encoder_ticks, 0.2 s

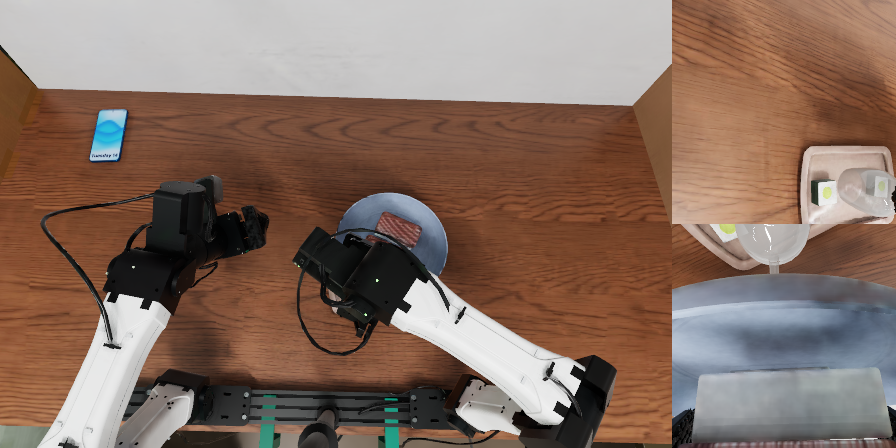R joints 56 83 80 -77 35 -103, 233 -83 249, 56 -22 -80, 40 92 3, 75. L joints -10 61 56 -44 12 -28, 287 163 237, 59 -30 -75, 9 -90 43, 95. Camera 1 0 919, 40 0 -92, 2 -100 1
2683,2988,2959,1170,2450,876,75,1938,2746,2687,1542,2184,1730,95

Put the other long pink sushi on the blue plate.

2686,2988,2929,1185,2487,886,65,1938,2746,2687,1542,2184,1730,95
